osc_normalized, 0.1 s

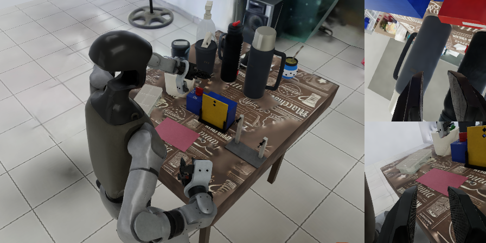R 108 -148 149, 44 90 -5, 86 -43 -27, 27. L 416 124 144, 81 -37 -46, 18 90 -40, 23. Camera -240 -574 864, 43 56 -71, 79 -61 0

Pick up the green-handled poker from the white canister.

[0.000, 0.000, 0.000, 0.000, 0.000, 0.000, 0.31, 0.000, 0.011, 0.000, -0.070, 0.024, 0.078, 0.35]
